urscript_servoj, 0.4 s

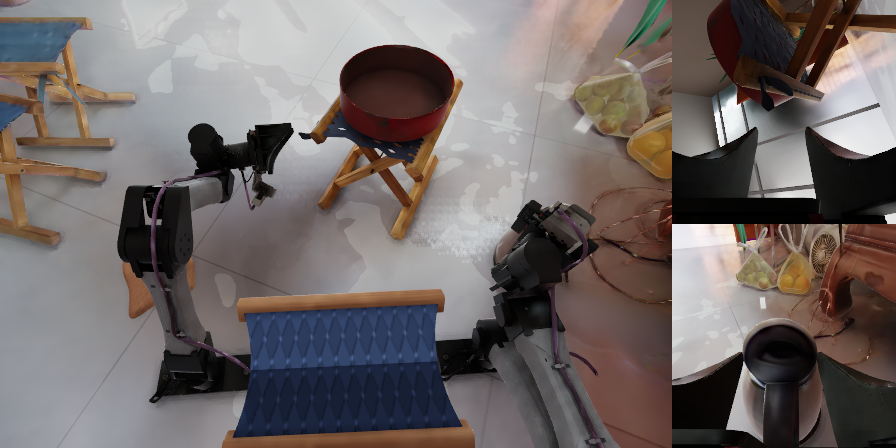R joints 3 19 15 13 56 -7, 197 -444 240, 59 -80 8, -80 -59 0, 79. L joints -6 119 73 58 78 113, 475 100 267, 9 -99 4, 57 2 -82, 51. Camera -141 16 850, 52 -2 -85, -6 -100 -2
servoj([0.0447, 0.3374, 0.2540, 0.2278, 0.9692, -0.1183]) # right
rq_move(23) # right
servoj([-0.1049, 2.0684, 1.2719, 1.0067, 1.3690, 1.9759]) # left
rq_move(105) # left

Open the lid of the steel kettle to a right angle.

servoj([0.0790, 0.3194, 0.2303, 0.2726, 1.0329, -0.1590]) # right
rq_move(61) # right
rq_move(103) # left
